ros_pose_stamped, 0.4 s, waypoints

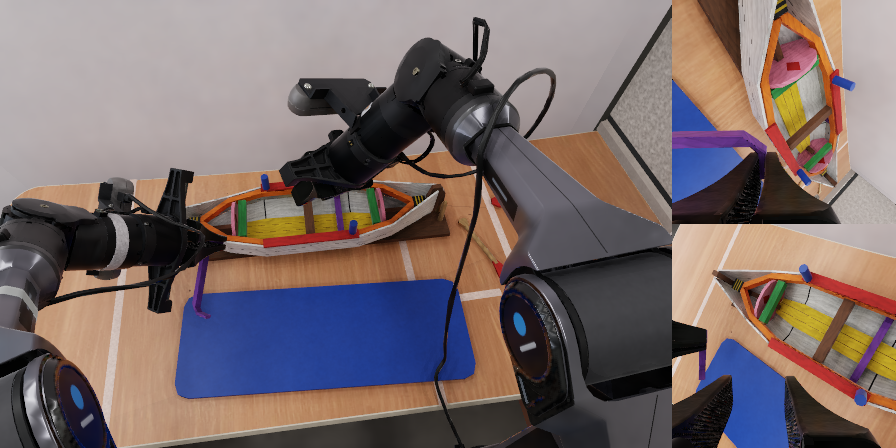R 329 -10 190, 16 54 -83, 44 -79 -43, 34. L 310 124 131, 38 -55 -74, 75 -28 59, 4. Camera -31 6 646, 56 -7 -83, -12 -99 0
right_pose: {position: {x: 0.3288, y: -0.0100, z: 0.1900}, orientation: {x: -0.935, y: -0.195, z: -0.142, w: 0.259}}
right_gripper: {position: 0.0336}
left_pose: {position: {x: 0.3095, y: 0.1238, z: 0.1306}, orientation: {x: 0.798, y: 0.483, z: 0.022, w: 0.359}}
left_gripper: {position: 0.0036}

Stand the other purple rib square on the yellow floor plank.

right_pose: {position: {x: 0.3287, y: -0.0099, z: 0.1905}, orientation: {x: -0.935, y: -0.195, z: -0.141, w: 0.258}}
right_gripper: {position: 0.0348}
left_pose: {position: {x: 0.3583, y: 0.0578, z: 0.1702}, orientation: {x: 0.591, y: 0.638, z: -0.146, w: 0.471}}
left_gripper: {position: 0.0000}
